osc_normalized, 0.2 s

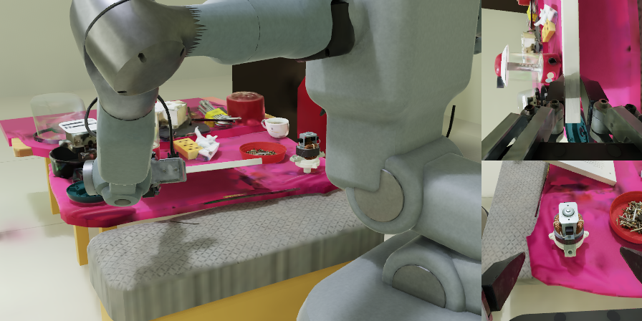R 297 -265 133, 21 67 -71, 95 -30 0, 99. L 403 226 85, 63 -70 -33, -30 17 -94, 15. Camera -518 908 488, 66 -68 -31, -72 -70 -1

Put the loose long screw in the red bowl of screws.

[-0.002, 0.000, -0.002, 0.000, 0.000, 0.000, -0.97, -0.033, 0.013, -0.125, 0.028, -0.048, -0.006, 1.00]
